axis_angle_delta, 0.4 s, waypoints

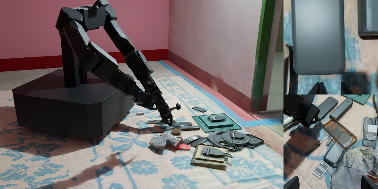R 454 -150 235, 31 70 -64, 91 -41 0, 63. L 494 100 21, 36 17 -92, 43 -90 0, 21. Camera 952 -1662 883, -33 88 -34, 94 35 0

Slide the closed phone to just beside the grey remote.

right position: 0.0 0.0 0.0; gripper: 6.4
left position: -2.0 -1.0 3.4; rotation: 0.72 -0.66 0.21 1.3; gripper: 2.2
